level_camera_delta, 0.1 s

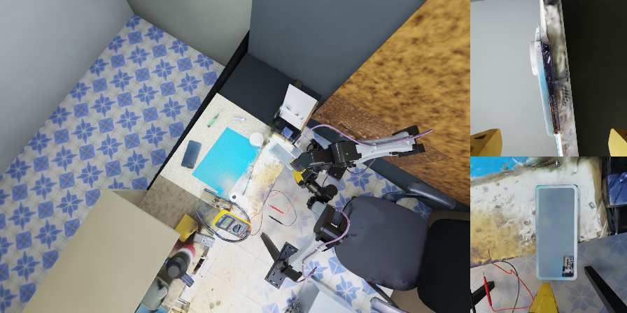R 287 925 167, -33 91 24, 67 5 74, 92. L 331 1114 107, -68 8 73, -3 99 -13, 61. Camera 1120, 0 99 17, 100 0 0

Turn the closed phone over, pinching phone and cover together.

R507510504504501495501 L503496509513490498499
